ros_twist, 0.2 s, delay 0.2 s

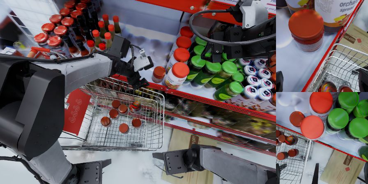R 278 -272 315, 47 0 -88, 1 -100 1, 98. L 372 -83 85, 12 -73 -67, -98 -18 2, 92. Camera 56 6 562, 44 -10 -89, -11 -99 5

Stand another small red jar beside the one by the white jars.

right_twist: {linear: {x: 0.000, y: 0.000, z: 0.000}, angular: {x: 0.00, y: 0.00, z: 0.00}}
right_gripper: {position: 0.098}
left_twist: {linear: {x: -0.077, y: 0.118, z: -0.054}, angular: {x: 0.09, y: 0.06, z: 0.26}}
left_gripper: {position: 0.092}
